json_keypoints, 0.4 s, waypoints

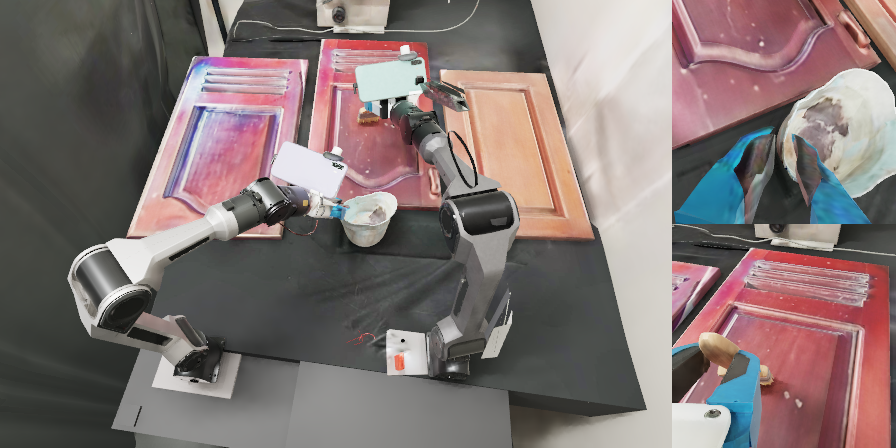R 608 -140 165, 85 15 -50, 17 -99 0, 25. L 322 -49 101, 46 -45 -76, -51 -84 19, 8. Camera -160 -35 883, 48 0 -88, -1 -100 -1
{"right": {"points": [505.6, -157.7, 225.3, 603.9, -117.9, 164.8, 611.5, -162.5, 164.7]}, "left": {"points": [267.3, 5.0, 192.5, 315.2, -61.1, 103.5, 329.3, -37.8, 98.1]}}

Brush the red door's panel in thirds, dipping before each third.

{"right": {"points": [522.4, -162.1, 220.0, 622.5, -135.8, 158.4, 625.7, -155.5, 158.5]}, "left": {"points": [267.4, 5.1, 192.5, 315.6, -60.5, 103.4, 328.9, -38.5, 98.3]}}
